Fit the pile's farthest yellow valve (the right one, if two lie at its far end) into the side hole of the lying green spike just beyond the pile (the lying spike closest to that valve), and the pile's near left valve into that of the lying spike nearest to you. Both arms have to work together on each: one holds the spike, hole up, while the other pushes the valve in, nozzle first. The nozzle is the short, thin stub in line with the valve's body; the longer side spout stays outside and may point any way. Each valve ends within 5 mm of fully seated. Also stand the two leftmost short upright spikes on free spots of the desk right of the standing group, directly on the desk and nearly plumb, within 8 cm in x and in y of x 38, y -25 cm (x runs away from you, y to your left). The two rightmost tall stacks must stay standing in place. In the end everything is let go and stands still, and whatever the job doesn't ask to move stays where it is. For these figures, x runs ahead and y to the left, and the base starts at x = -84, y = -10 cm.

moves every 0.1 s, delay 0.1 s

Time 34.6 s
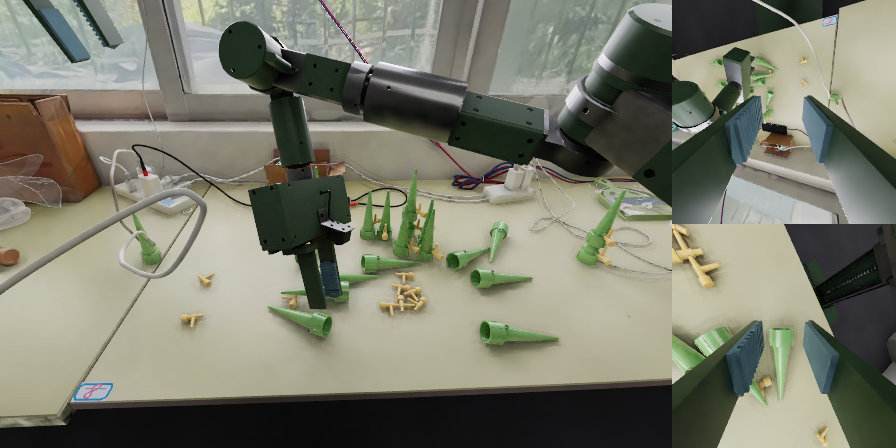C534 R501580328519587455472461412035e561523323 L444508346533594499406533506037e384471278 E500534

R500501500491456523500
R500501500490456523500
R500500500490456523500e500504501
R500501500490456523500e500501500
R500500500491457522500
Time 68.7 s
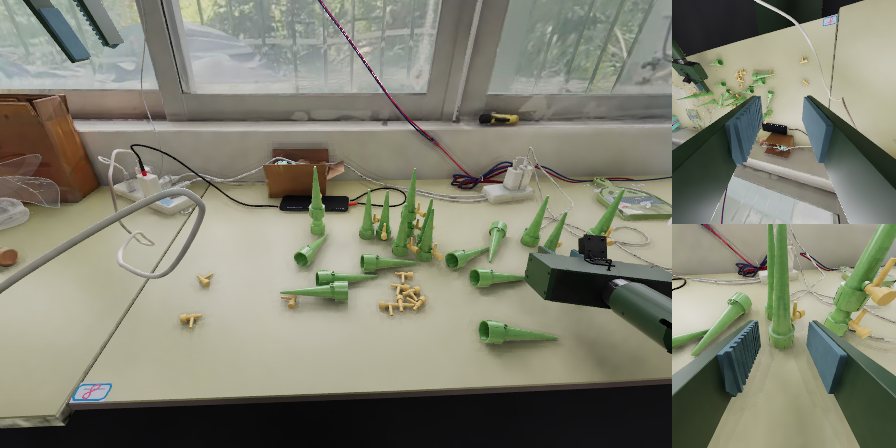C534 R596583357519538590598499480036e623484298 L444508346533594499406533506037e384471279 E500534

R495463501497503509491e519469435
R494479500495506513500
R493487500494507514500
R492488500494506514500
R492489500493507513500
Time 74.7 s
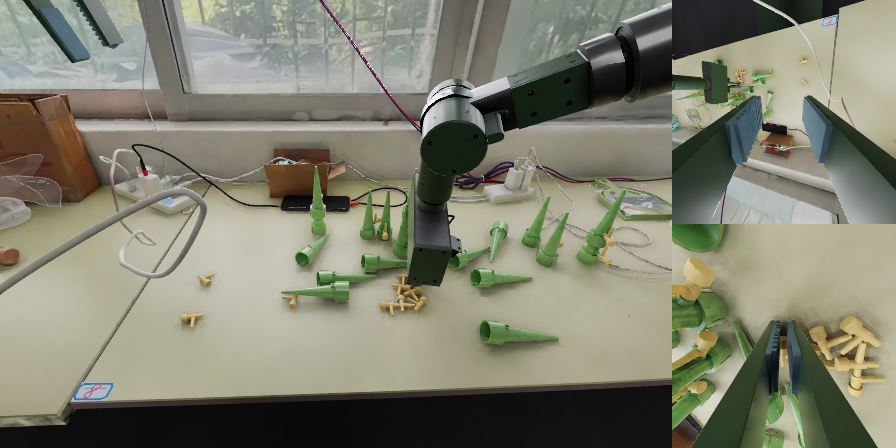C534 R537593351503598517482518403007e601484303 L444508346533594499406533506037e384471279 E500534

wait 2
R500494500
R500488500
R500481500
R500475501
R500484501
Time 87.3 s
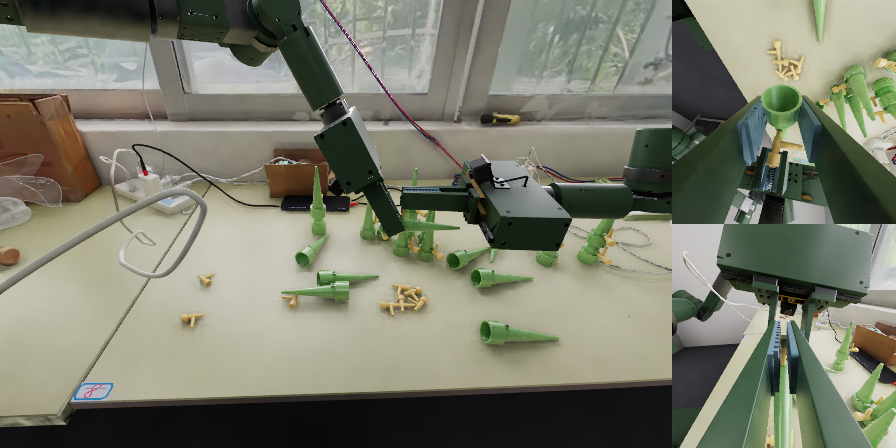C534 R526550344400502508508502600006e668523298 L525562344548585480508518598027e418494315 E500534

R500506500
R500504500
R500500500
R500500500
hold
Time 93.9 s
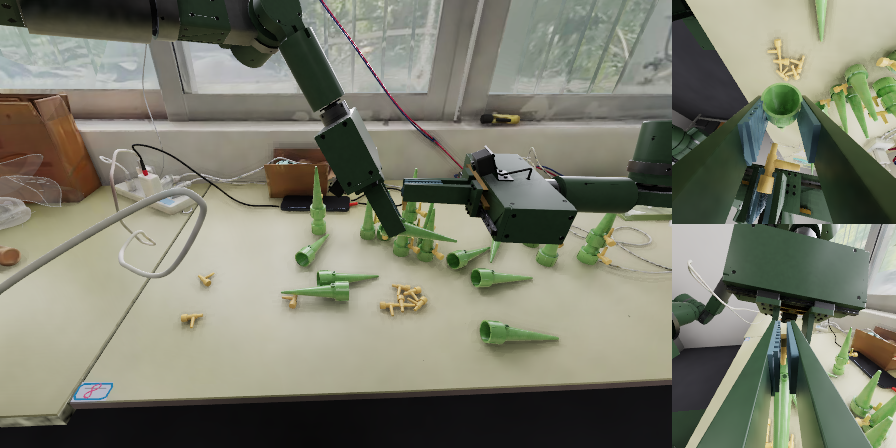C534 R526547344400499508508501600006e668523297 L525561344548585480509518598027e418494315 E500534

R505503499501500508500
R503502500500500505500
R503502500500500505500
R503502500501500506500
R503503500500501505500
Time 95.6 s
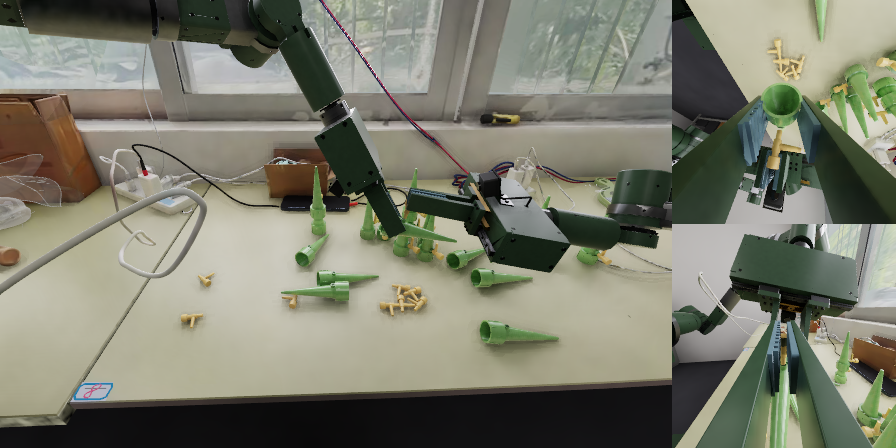C534 R528550344402484509509500600006e672541300 L525561344548585480509518598027e418494315 E500534

R499505499
R499505500
R499505501
R499505501
R500505501
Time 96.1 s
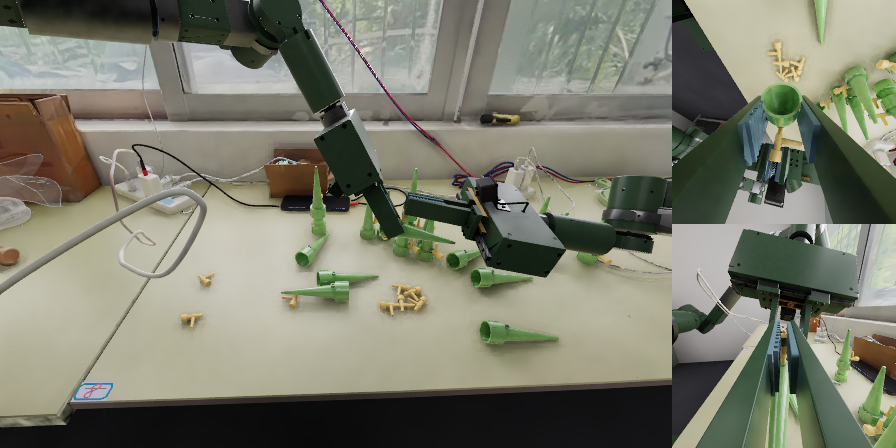C534 R528552344402483509509500600006e672542301 L524562344548585480509518598027e418494315 E500534

R500505501
R500500500
R500500500
hold
hold
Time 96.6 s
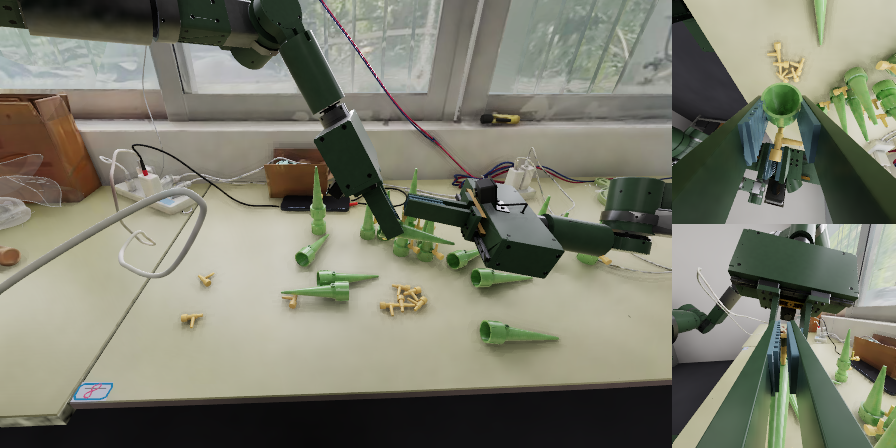C534 R528552344402483508509500600006e672543301 L524562344548585480509519598027e418494315 E500534

hold
R502501500
R503500500
R501500502
R499501503
R497501502
R497501501
R497500499
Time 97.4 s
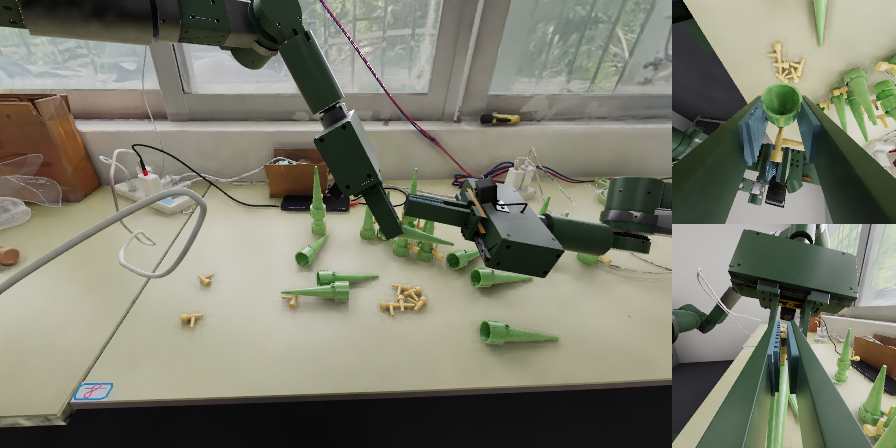C534 R527552344402483508508500600006e672543301 L524562344548586480508518598027e418494315 E500534

R498501497
R500502497
R502502497
R503502499
R503502501
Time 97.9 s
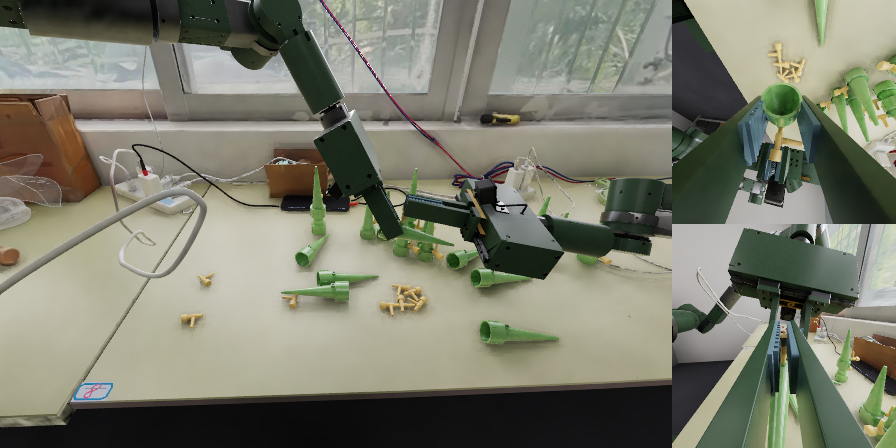C534 R527552343402483509509500600006e672543301 L524562343548586479509519598027e418494315 E500534

R500503501
R498503502
R498503501
R499504501
R500503500
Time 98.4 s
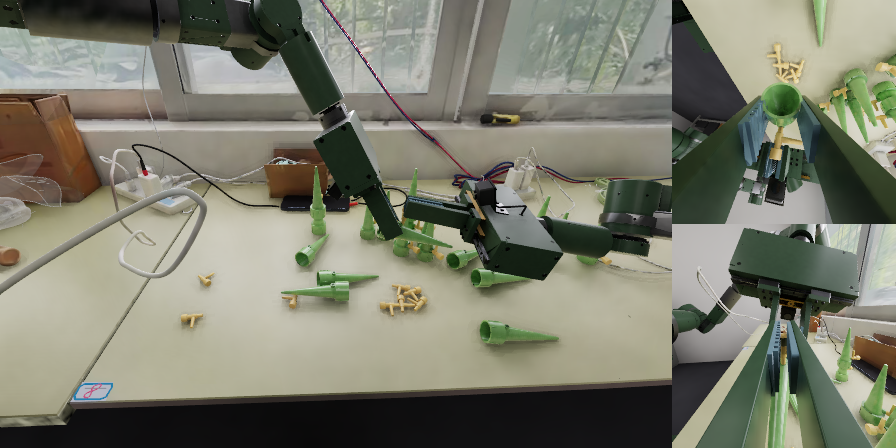C534 R527553344402483508508500600006e672543301 L524563344547586480508518598027e418494315 E500534

R500502500
R500502501
R500502501
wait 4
R502488500
R504474499
R503481500
R501494500
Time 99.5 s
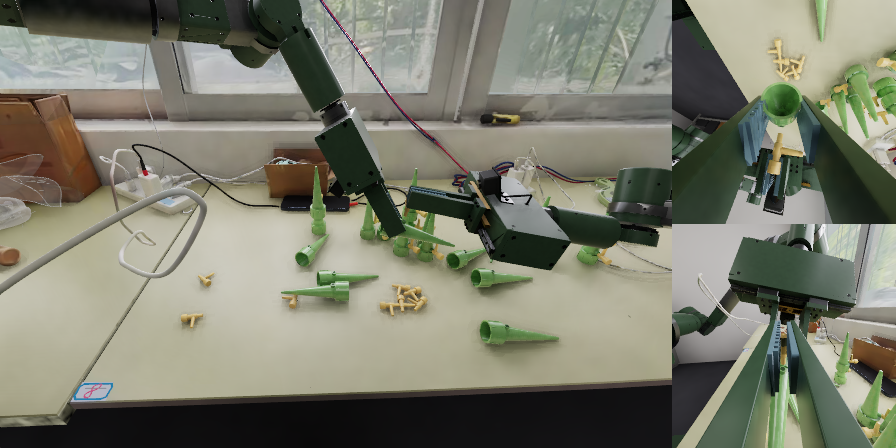C534 R528547344402484509509500600006e672540300 L525562343548585480509519598026e418494315 E500534

hold
hold
hold
R501500499501500503500
R502501497502500506500
R502503498501500505500
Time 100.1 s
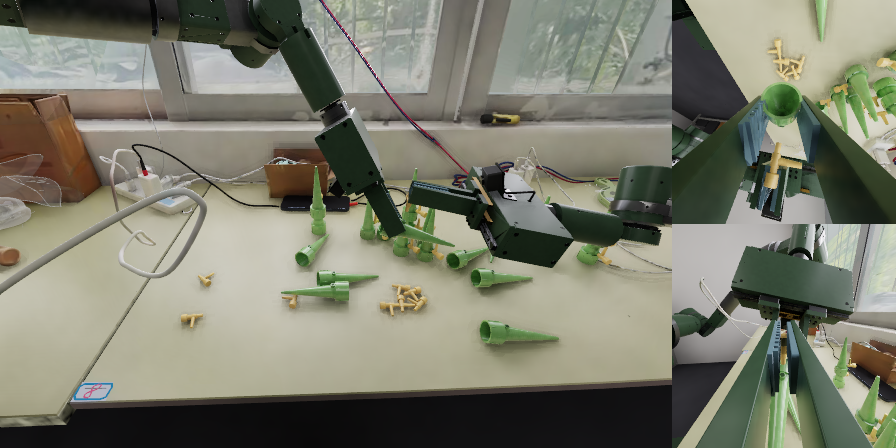C534 R529548344402481509509499600006e672541300 L525562344548585480508518598026e418494315 E500534

R500503499
R498503499
R497504499
R499503500
hold
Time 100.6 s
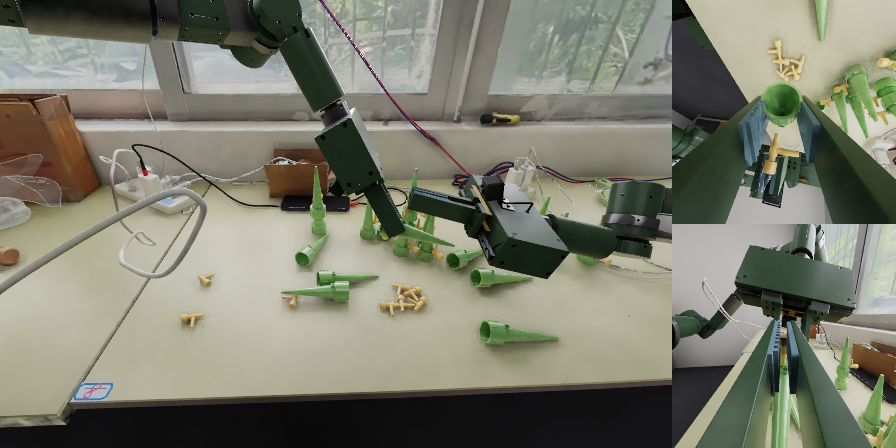C534 R528549343403478509509499600006e673546301 L525562344548585480508518598026e418494315 E500534

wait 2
R501500501
R502500503
R502500502
R501501501
R499502500
R499502500
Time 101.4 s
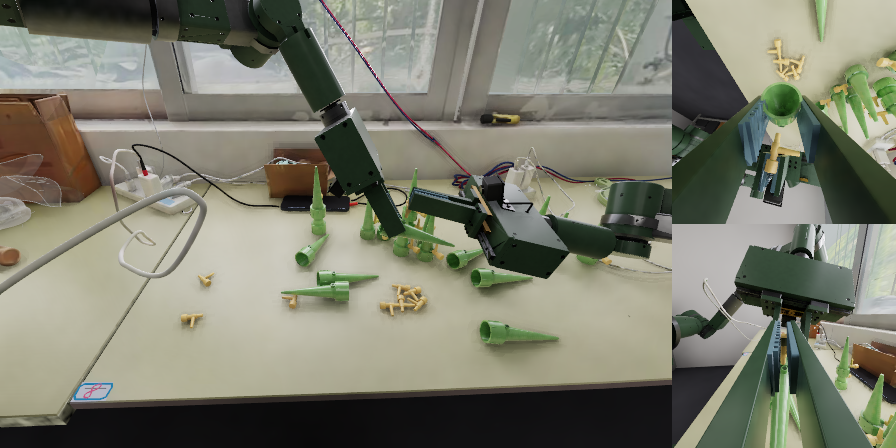C534 R529550343403478508509499600006e672546301 L525562344548585480508518598026e418494315 E500534

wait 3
R500501500
R500502501
R499504501
R499505500
R499505500
R499505500
R499505500
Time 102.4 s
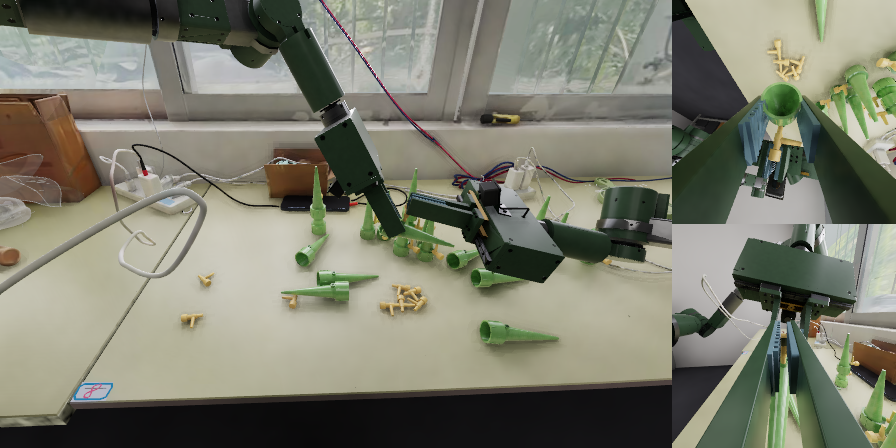C534 R528552343403478508509499600006e672547302 L525562344548585480509518598026e418494315 E500534

R499505500
R499505500
R500500500
R500500500
hold
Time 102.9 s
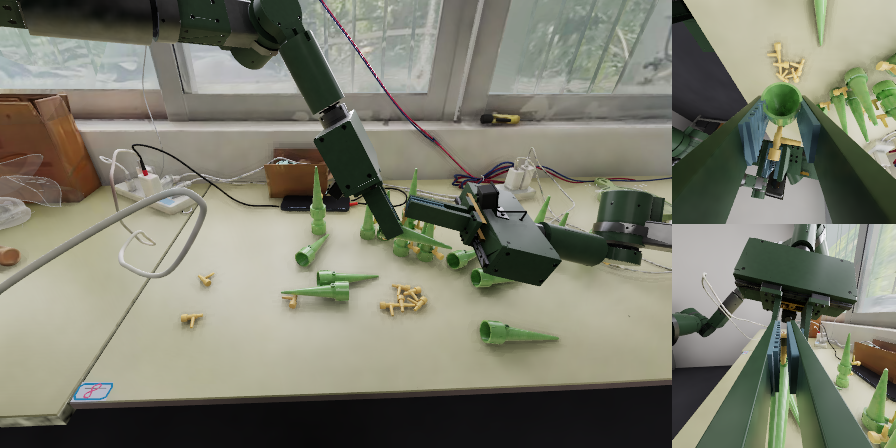C534 R528552343403477508509499600006e672548302 L524562344548586480508519598026e418494315 E500534

hold
hold
R502493500
R504485500
R503489500
R501497500
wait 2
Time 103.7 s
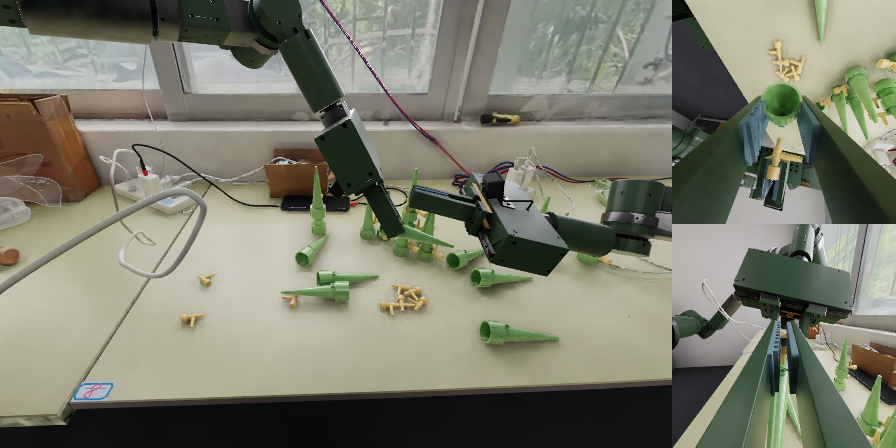C534 R529549344403478508509498600006e672546301 L525562344548585480508519598026e418494315 E500534

hold
R501501499
R502503497
R502503498
R499502499
R497500499
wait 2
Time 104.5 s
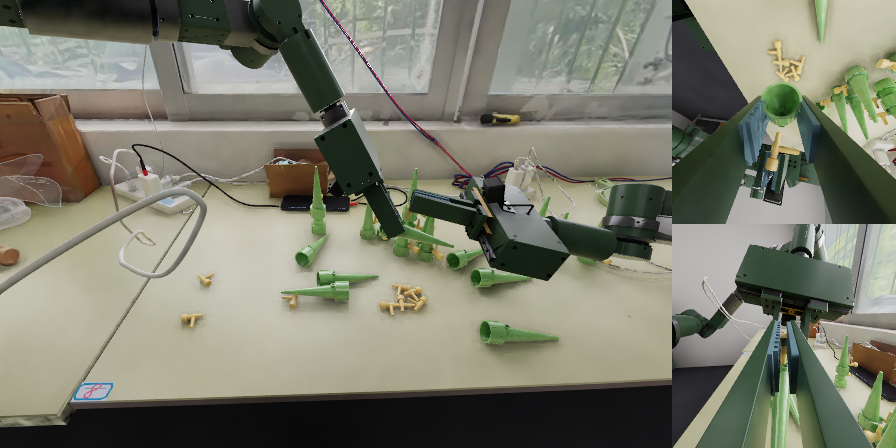C534 R529550343403478509509499600006e673546301 L525562344548585480508519598026e418494315 E500534

hold
hold
R501501501
R502502503
R501502502
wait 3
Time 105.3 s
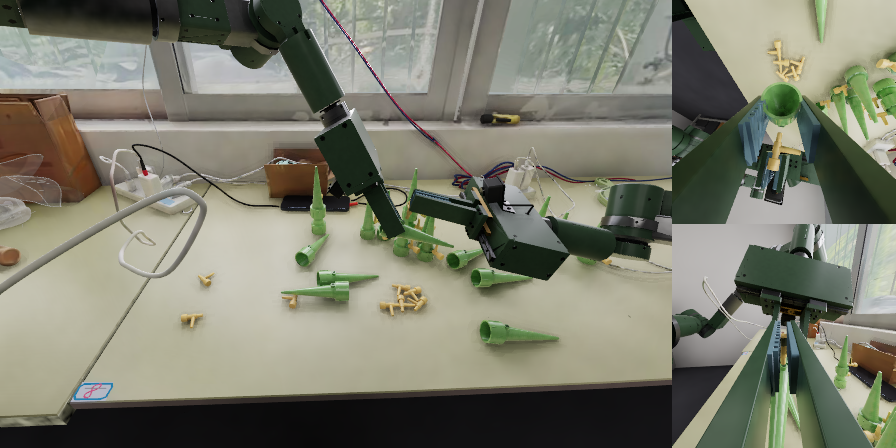C534 R529550343403478508509499600006e673546301 L525562344548585480508519598026e418494315 E500534

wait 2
R500502500
R499503500
R499504500
R499504500
R499504500
R498504500
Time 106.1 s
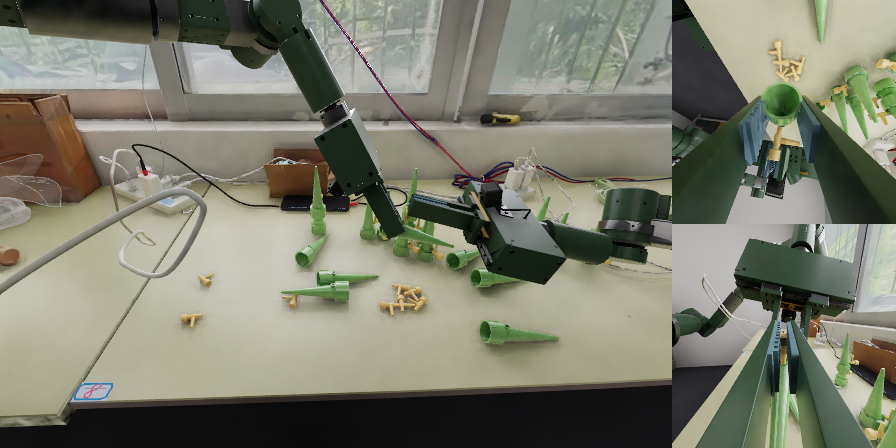C534 R529552343403478508509499600006e672547301 L525562344548585480508518598026e418494315 E500534

R498505500
R499505500
R500500500
R500500500
hold
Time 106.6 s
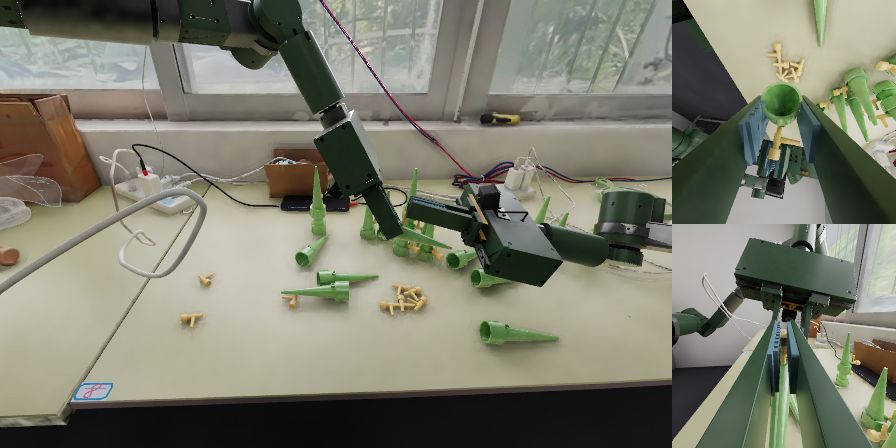C534 R528552343403477508509499600006e672548302 L524562344548586480508519598026e418494315 E500534

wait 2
R502492500
R504484500
R503488500
R501496500
hold
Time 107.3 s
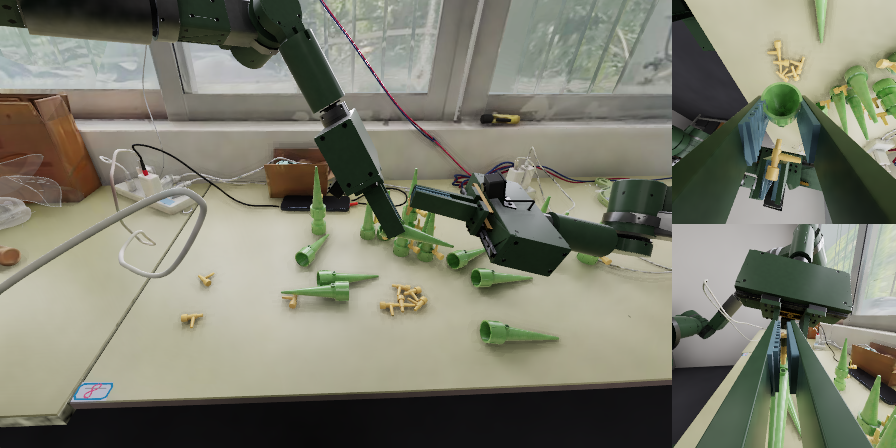C534 R529549344403478508509498600006e673544300 L525562344548585480508519598026e416494315 E500534

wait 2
R498500500500500496500 L500501500503500495490
R497501500499500491500 L501501501505500490490
R496500500500500490500 L501500501505500488490
R496500500500500490500 L501501501505499488490
R495500500500500489500 L500501501505499488490
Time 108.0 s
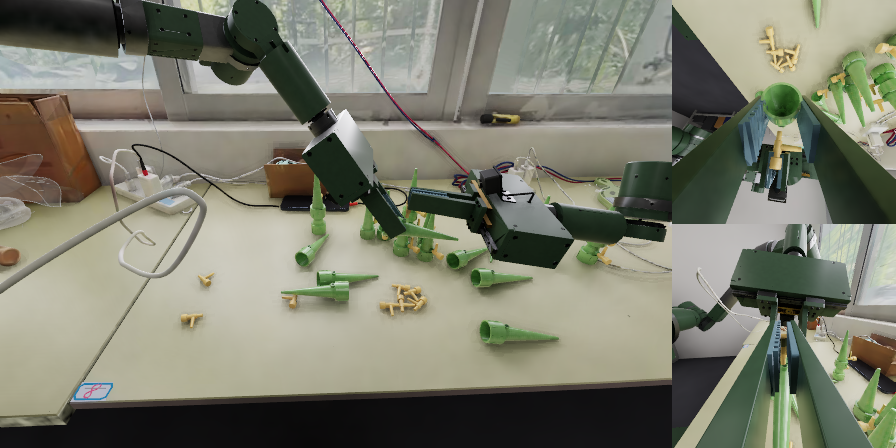C534 R528550343401491508508500600006e671535299 L526562344562578487510509599026e407495316 E500534

R495499500500500489500 L500501501505500488490
R497499500501500494500 L500501501503500493490
hold
hold
hold
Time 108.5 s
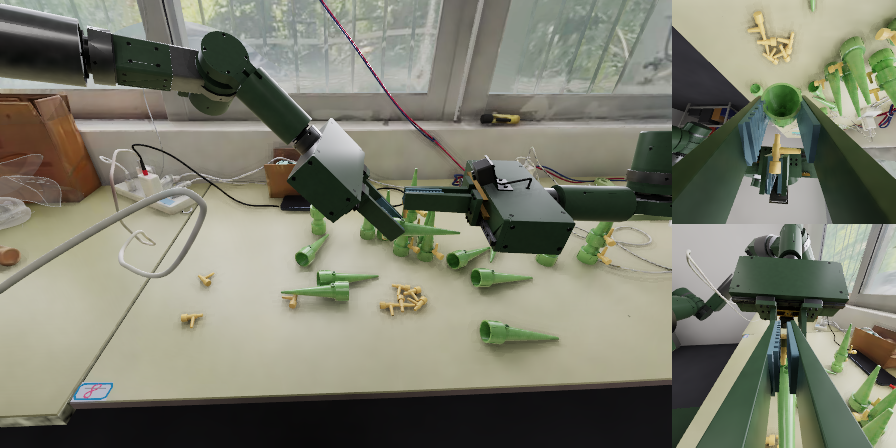C534 R527549343400501508508498600006e669524297 L525562344570571490511504599026e399499318 E500534

hold
R500502501
R499503503
R499502502
R500501500
R501502499
hold
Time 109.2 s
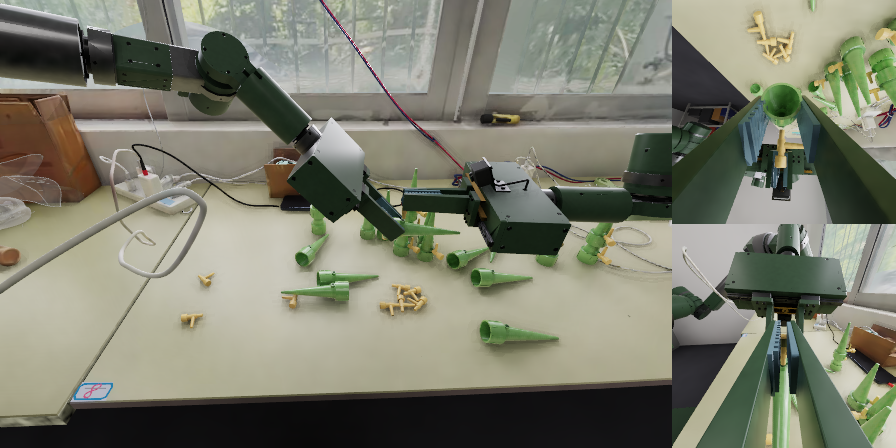C534 R527551344400501509509498600006e668525298 L525562344570571490511504599026e399499318 E500534

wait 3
R499500499
R497501499
R498501499
hold
hold
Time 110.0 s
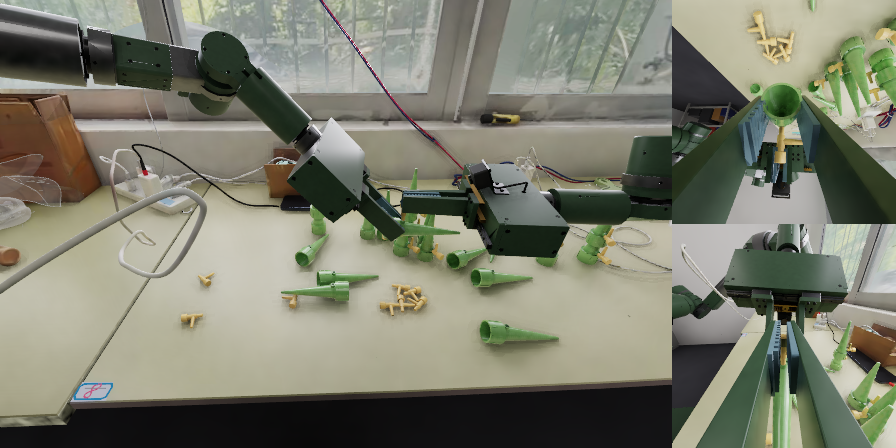C534 R526551344400501509509498600006e668525298 L525562344570571490511504599026e399499318 E500534

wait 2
R500501501
R500503502
R500505501
R500505500
R501505500
R501505500
R501504500
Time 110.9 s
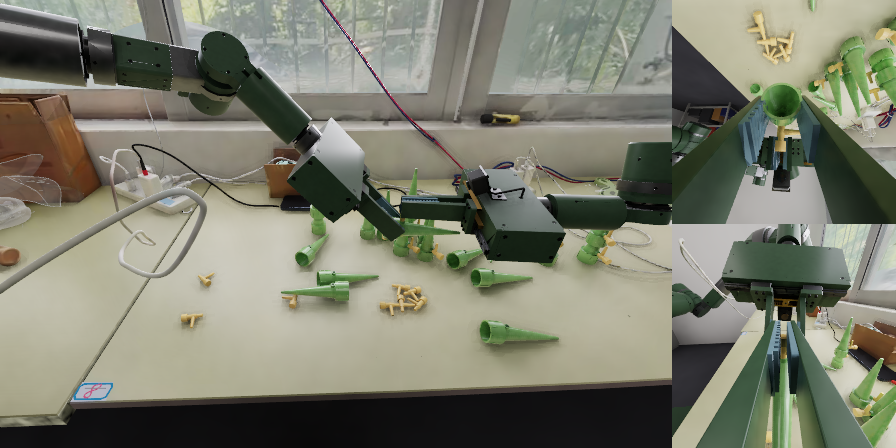C534 R526553344400501509509498600006e668527299 L525562344570571490511504599026e399499318 E500534

R501505500
R500505500
R500506500
R500500500
R500500500
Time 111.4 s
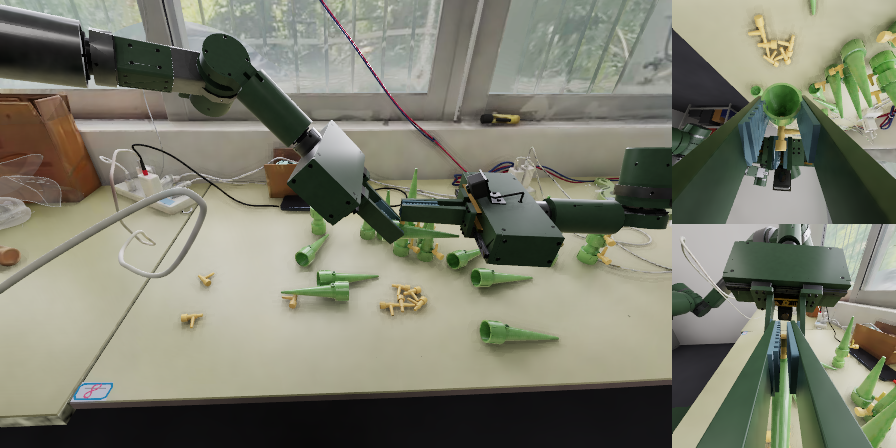C534 R526554344400500509508498600006e669528299 L525563344569572490511504599026e399499319 E500534

hold
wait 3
R500500501
R500498500
R500499500500500500516
R500500500500500500516
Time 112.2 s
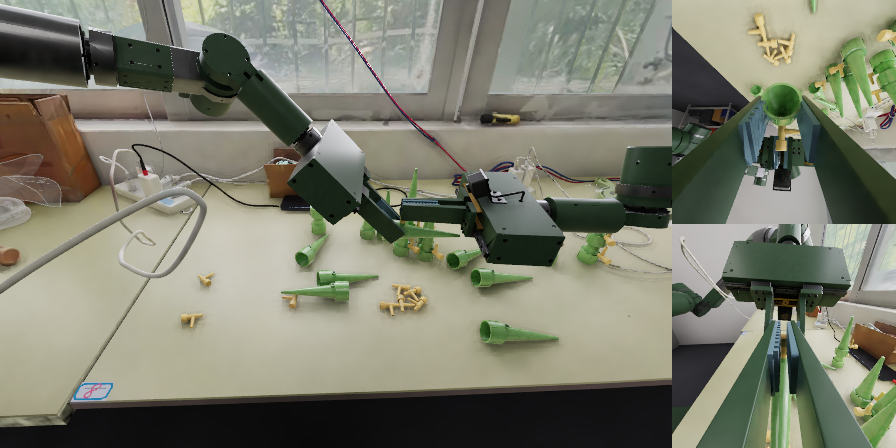C534 R526554344400500509509498600010e669528299 L526563344569571490511504599026e399499319 E500534

R500500500500500500507
hold
hold
hold
R505497500
R510493499
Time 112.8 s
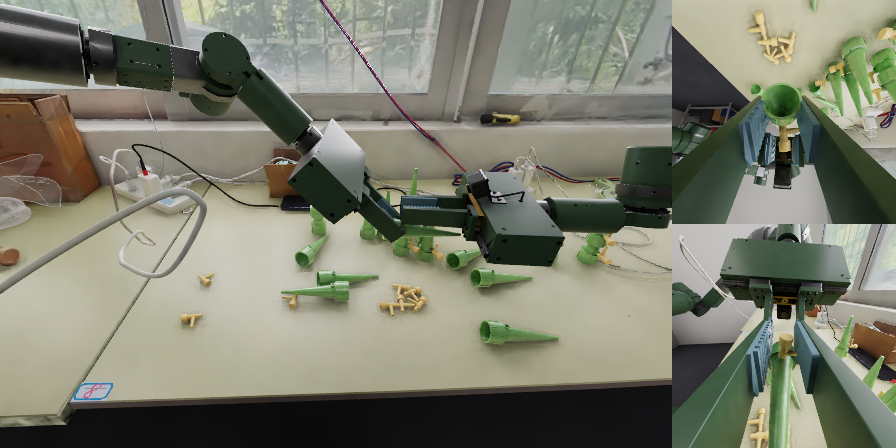C534 R527554344400501509509498600021e670526296 L526563344569571490511504599026e399499318 E500534

R526483498
R540474497
R545469497
R545469497
R526482498
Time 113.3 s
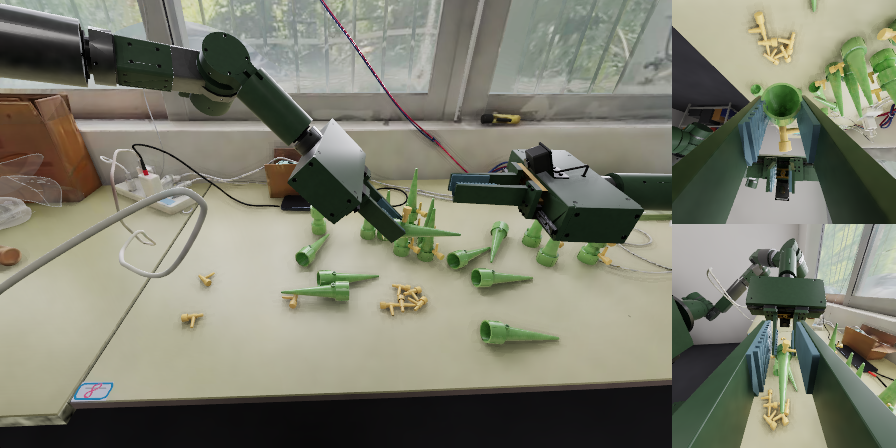C534 R545542342400501508508499600021e676521284 L526563344569571490511504599026e399499319 E500534

R507494500
hold
hold
hold
L499512510500500502490e507502503
L496537531500500507490e524505507
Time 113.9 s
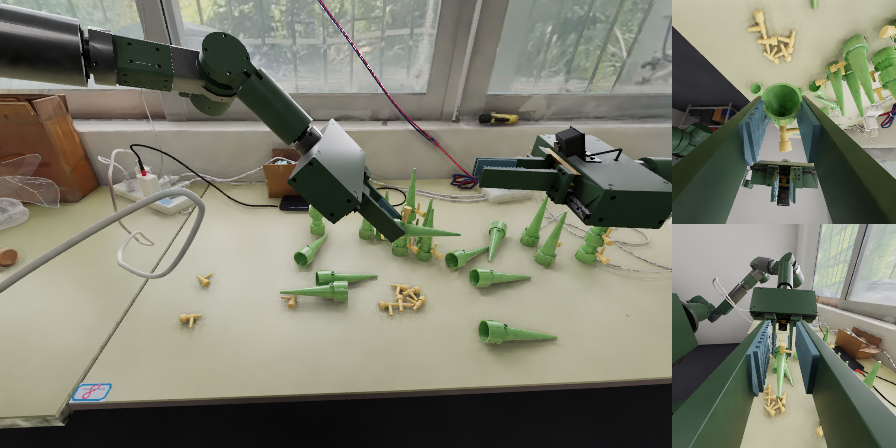C534 R548540342400501509509498600021e678520279 L526563346569571490511503599026e401499319 E500534

L492554545500499510490e537508510
L492544536500499509490e531507507
L497519515500500504490e515504503
L500505502
hold
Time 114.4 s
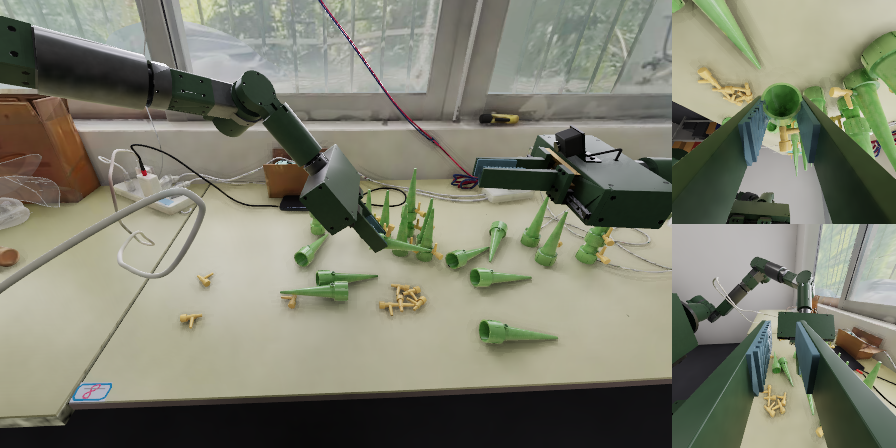C534 R548540342400501509509498600021e678520279 L523580360561579491510504599026e411502322 E500534

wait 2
L500506500
L500512500
L500512500
L500513500
L500514500
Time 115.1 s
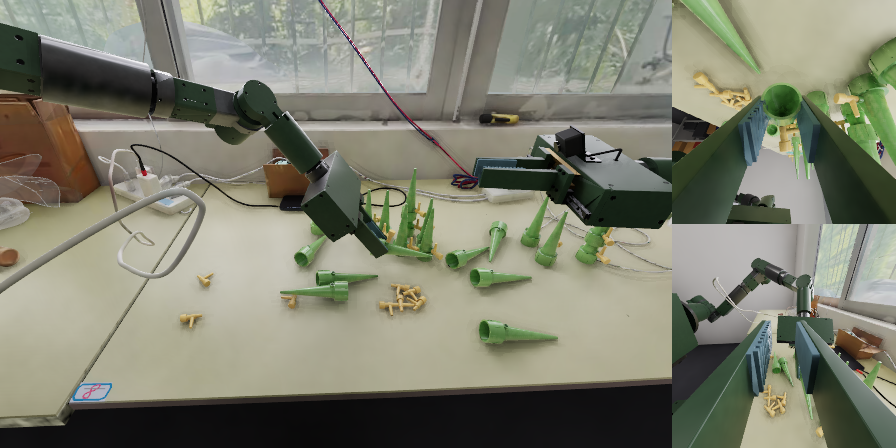C534 R548540342400501509509498600021e678520279 L524584359561579491510504599026e411503323 E500534

L500515500
L500511500
L500507500
L500505500
L500503500500500500514
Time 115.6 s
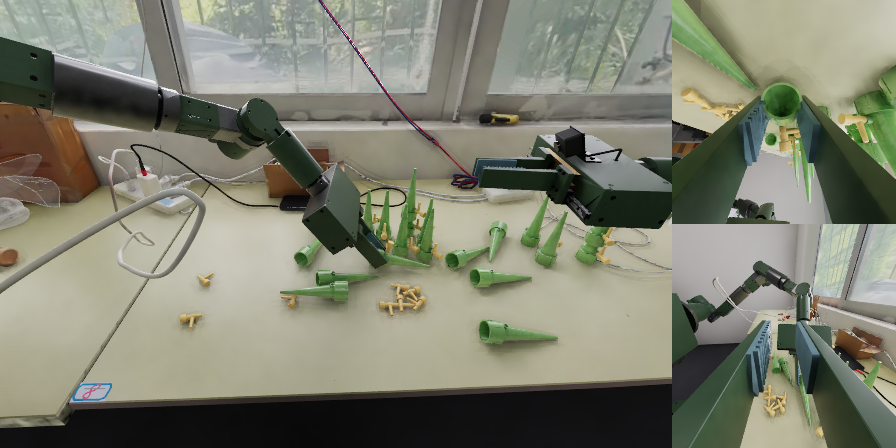C534 R548540342400501509509498600021e678520279 L524589359561579491510504599026e411505324 E500534

L500501500500500500510
L500500500500500500506
hold
hold
hold
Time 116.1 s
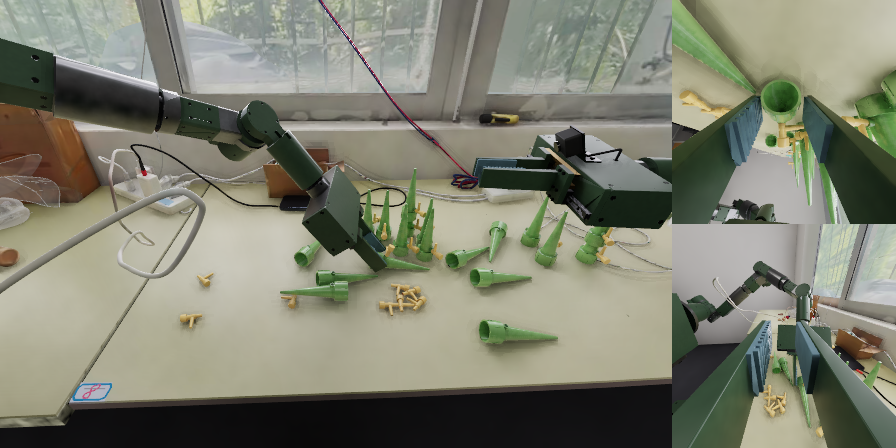C534 R548540342400501509509498600021e678520279 L523589359561579490510504599037e410505324 E500534

hold
L496496500
L492491501
L487477499500499502500
L484465496501499504500
L492461490501499510500
L500463484501497515500
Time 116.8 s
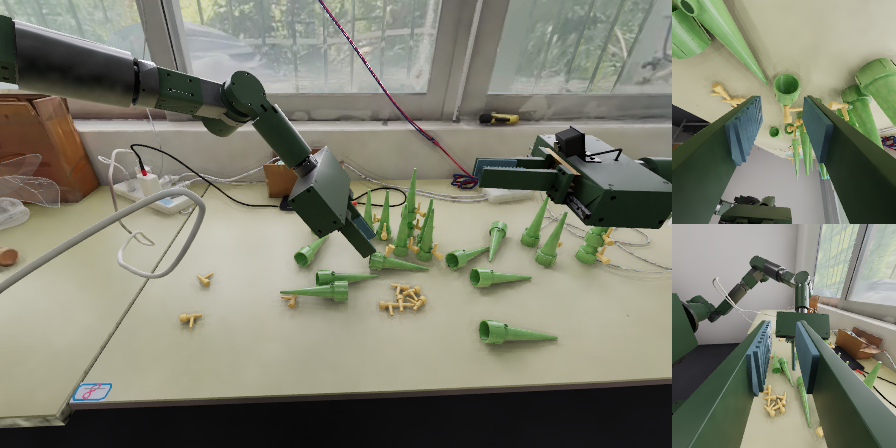C534 R548540342400501509509498600021e678520279 L518579358557582491509504600037e410498318 E500534

L505465480502497516500
L507466480502498516500
L508466479502498516484
L509466478502497516484
L505481488501498509493
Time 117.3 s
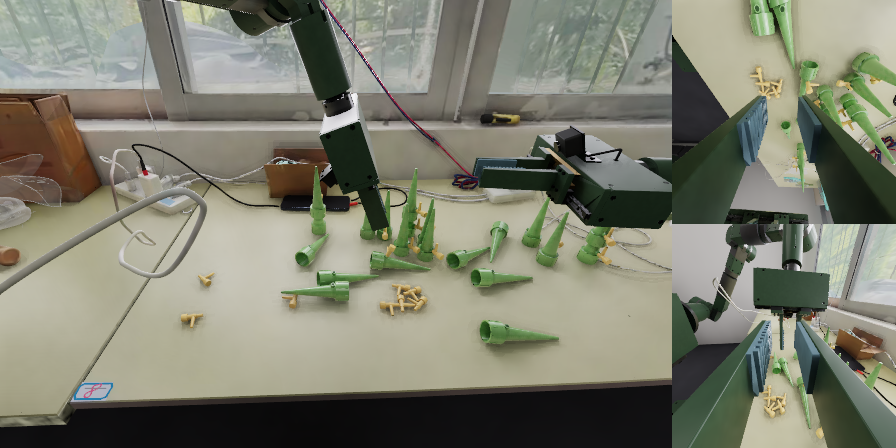C534 R548540342400501509509498600021e678520279 L521558347529596496502504600023e430483301 E500534

L502496497
hold
hold
hold
L500520495500499504500e505503501
L500562484501497511500e516510506
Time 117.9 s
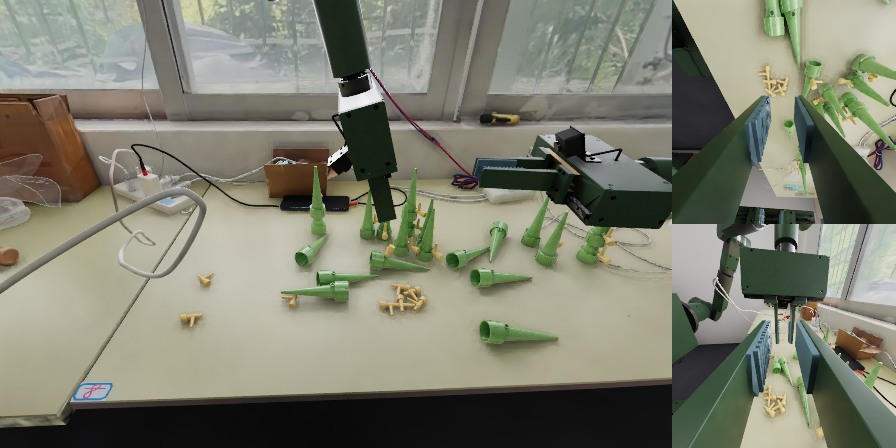C534 R548540342400501509509498600021e678520279 L521560346525597497500503600021e437482298 E500534

L498591473502497515500e523516510
L497574473502500512500e519515508
L498532487501501505500e509507504
L500506498
hold
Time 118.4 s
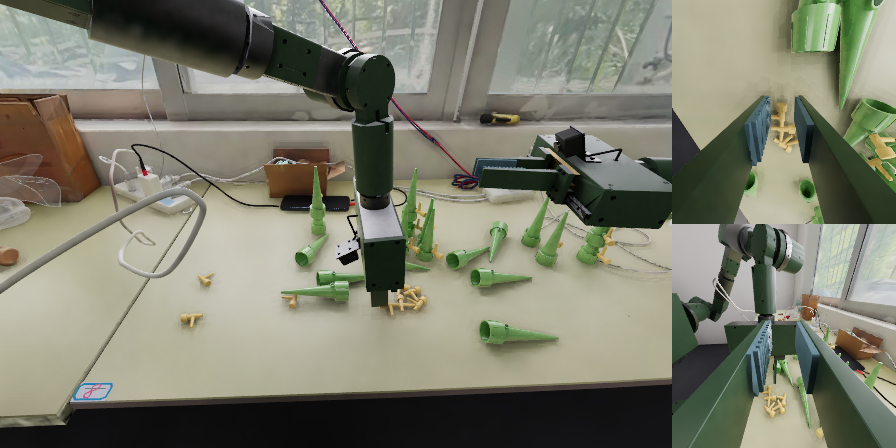C534 R548540342400501509509498600021e678520279 L520588336509600500497501600021e443487301 E500534

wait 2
L500503499
L499504499
L499505499
L500505499
L500505499
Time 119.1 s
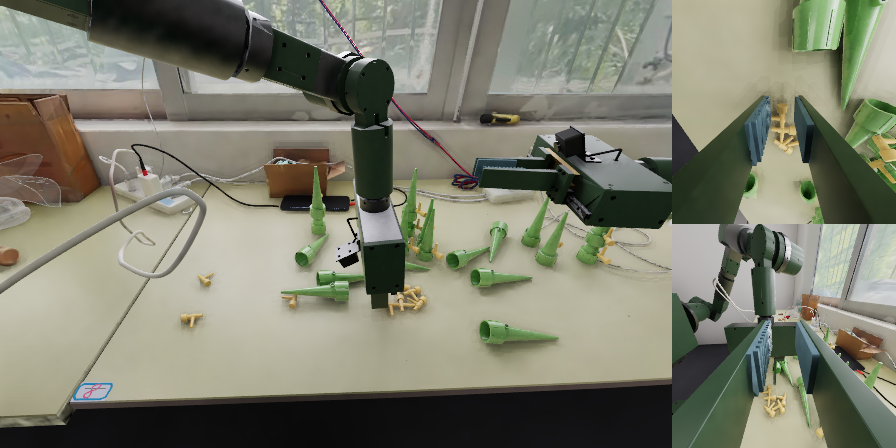C534 R548540342400501509509498600021e678520279 L520589336509600500498500600021e443487301 E500534

L500504499e496504507
L500503499e495505508
L500504500
L500505500
L500505499
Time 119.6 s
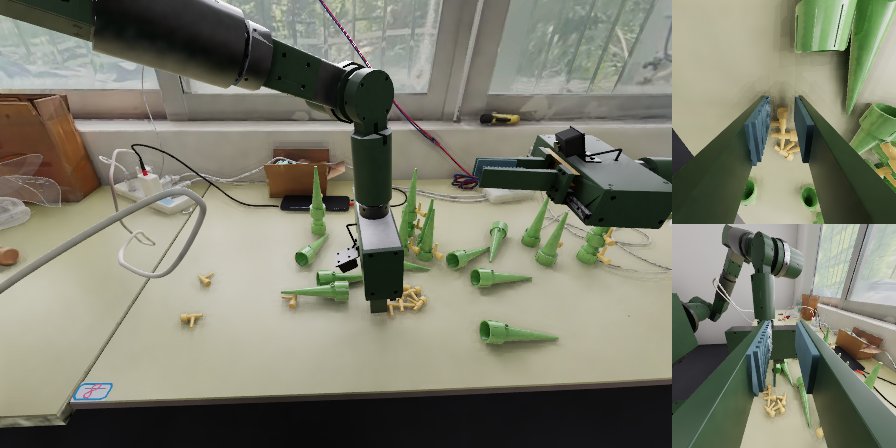C534 R548540342400501509509498600021e678520279 L520591336509600500498500600021e442488303 E500534

L500505499
L500504500
L500504500
L500504500
L500503500e496505507
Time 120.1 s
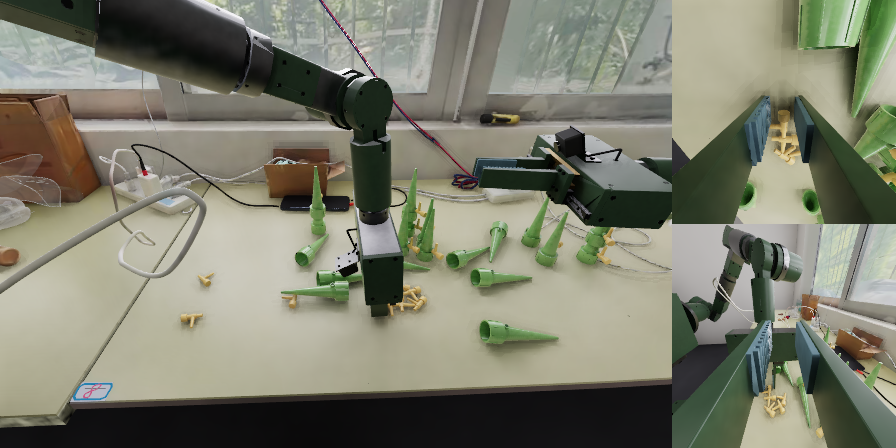C534 R548540342400501509509498600021e678520279 L520593336510600500498500600021e442489304 E500534

L500503500e496505507
L500500500
L500500500
hold
hold
L500500500500500500484
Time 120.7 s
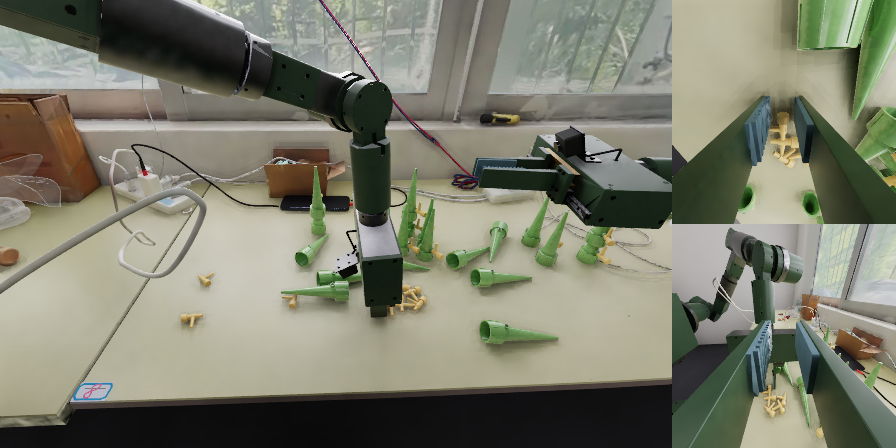C534 R548540342400501509509498600021e678520279 L520593336510600500497500600021e441490305 E500534

L500500500500500500484
hold
hold
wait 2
L500495500500500500507
L500489500
